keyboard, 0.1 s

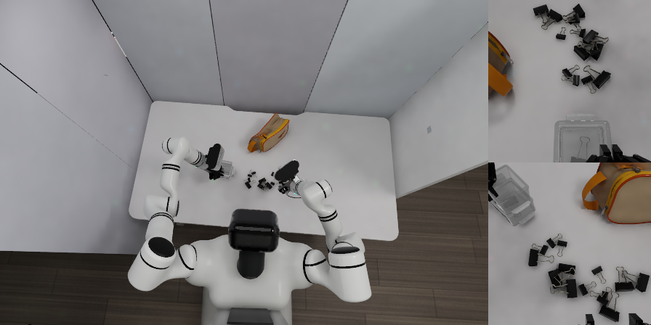R 169 1163 292, -16 94 30, 80 -6 60, 44. L -107 1204 350, 42 91 -5, -20 4 -98, 5. Camera 1276, 0 95 32, 100 0 0

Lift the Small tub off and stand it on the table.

R> x1 L> r4 x5
